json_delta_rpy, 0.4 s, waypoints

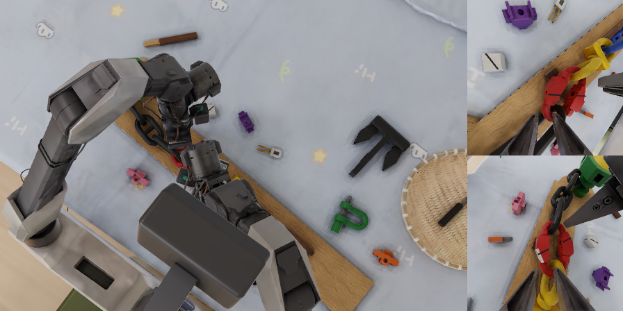R 262 107 84, 17 32 -93, 94 23 26, 21. L 297 202 74, -23 -16 -96, -66 -70 27, 21. Camera 167 -38 1190, 15 11 -98, 58 -82 0

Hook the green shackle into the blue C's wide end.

{"right": {"position": {"x": -8.5, "y": -1.6, "z": 5.7}, "rotation": {"roll": -0.8, "pitch": 0.5, "yaw": 1.4}, "grip": 0.22}, "left": {"position": {"x": 10.0, "y": 0.2, "z": 14.6}, "rotation": {"roll": -0.6, "pitch": -1.9, "yaw": -0.1}, "grip": 0.21}}
